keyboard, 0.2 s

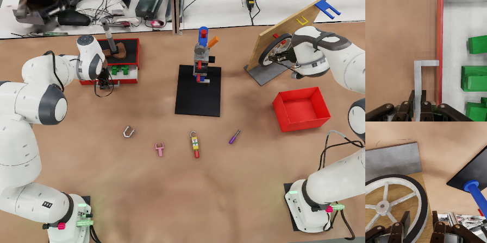R 418 1047 797, -45 76 47, -84 -18 -52, 39. L -401 1233 757, 0 100 0, -3 0 100, 11. Camera 1267, -1 91 41, 100 1 0

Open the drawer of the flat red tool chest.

R> x1 L> d1 s20 x11
